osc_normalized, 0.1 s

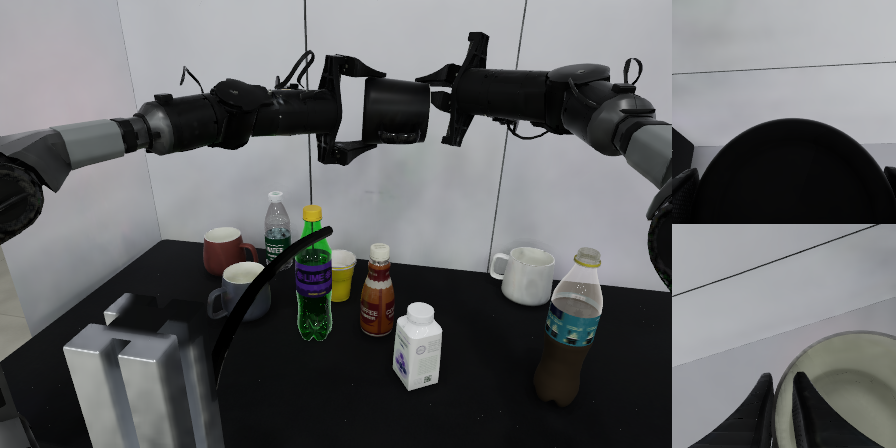R 442 -73 428, 64 77 -4, -25 16 -95, 10. L 424 3 397, 73 -68 -8, 2 -9 100, 94. Camera -242 -90 512, 89 19 -41, 21 -98 0

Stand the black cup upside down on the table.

[-0.001, 0.008, -0.015, -0.004, 0.002, 0.004, 0.03, -0.005, -0.004, -0.003, 0.002, 0.006, -0.016, -0.05]
